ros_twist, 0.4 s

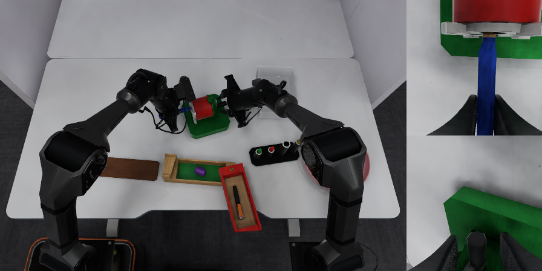R 471 -67 67, 33 48 -81, -82 -27 -50, 38. L 424 96 93, 18 -13 -98, -94 -32 -13, 13. Camera -4 -4 876, 41 0 -91, 0 -100 0

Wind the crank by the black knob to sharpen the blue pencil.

right_twist: {linear: {x: -0.001, y: 0.000, z: -0.001}, angular: {x: 0.00, y: 0.00, z: 0.00}}
right_gripper: {position: 0.038}
left_twist: {linear: {x: -0.001, y: -0.001, z: 0.000}, angular: {x: 0.00, y: 0.00, z: 0.00}}
left_gripper: {position: 0.000}
